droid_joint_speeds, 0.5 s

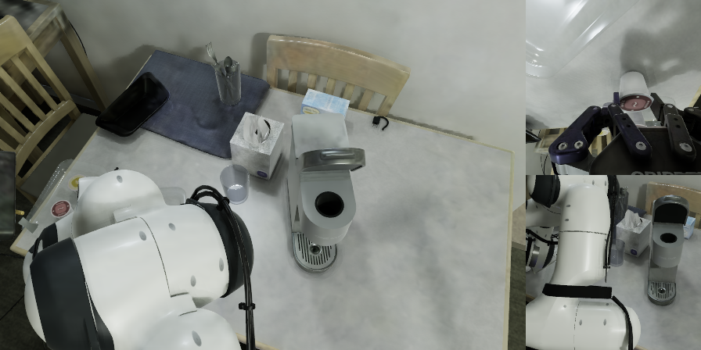R joints 21 43 30 -123 9 191 -45, 406 526 43, 15 51 -85, -96 29 0, 46. Camera 157 -8 946, 49 15 -86, 29 -96 0

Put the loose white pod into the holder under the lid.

[-0.30, -0.56, 0.18, -0.39, 0.08, -0.12, 0.18, 0.93]
